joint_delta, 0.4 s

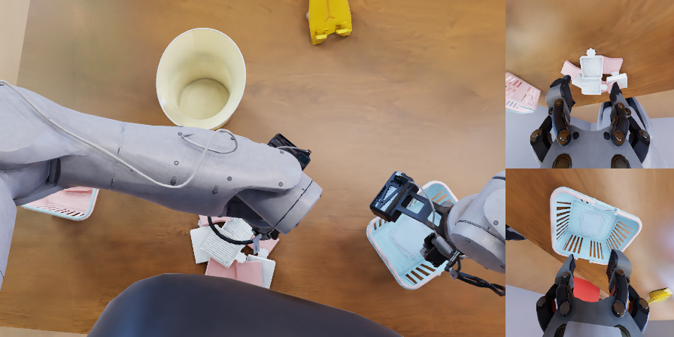R joints 6 -34 -25 -109 -18 -12 66, 344 -244 126, 0 0 -100, 94 -34 0, 61. L joints 17 -74 9 -92 9 57 -74, 284 50 80, -10 13 -99, -36 -93 -9, 67. Camera 195 12 1055, 17 6 -98, 30 -95 0

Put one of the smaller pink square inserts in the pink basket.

R500500500500500500500501 L518587481457504352526482
